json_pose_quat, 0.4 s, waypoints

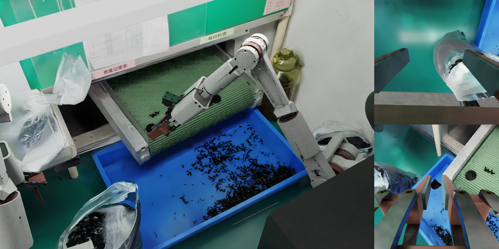R 535 62 289, 38 49 -79, 67 -73 -13, 18. L 473 407 293, 0 -2 -100, 2 -100 2, 78. Camera -44 300 1014, 58 -33 -75, -49 -87 0
{"right": {"position": [0.535, 0.062, 0.289], "rotation": [0.173, -0.888, -0.324, -0.275], "gripper": 0.018}, "left": {"position": [0.473, 0.407, 0.293], "rotation": [0.008, 1.000, 0.011, 0.001], "gripper": 0.078}}

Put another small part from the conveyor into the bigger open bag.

{"right": {"position": [0.392, 0.179, 0.335], "rotation": [0.278, -0.808, -0.424, -0.300], "gripper": 0.005}, "left": {"rotation": [0.008, 1.000, 0.012, 0.001]}}
